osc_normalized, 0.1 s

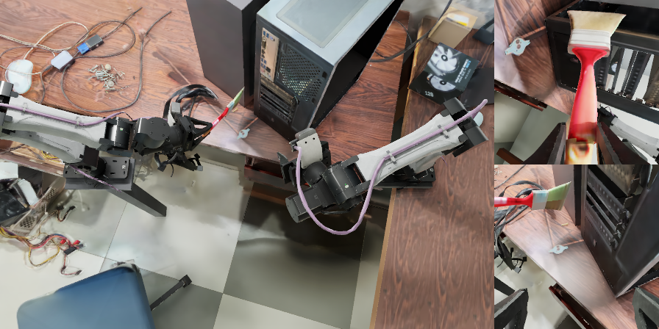R -5 -117 222, 77 39 -51, 46 -89 0, 74. L 74 116 168, 43 -79 -44, 34 -30 89, 20. Camera -287 -6 979, 30 1 -95, 1 -100 -1

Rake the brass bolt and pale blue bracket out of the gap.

[0.000, 0.000, 0.000, 0.000, 0.000, 0.000, -0.52, 0.024, 0.107, -0.048, 0.185, -0.093, -0.030, 1.00]
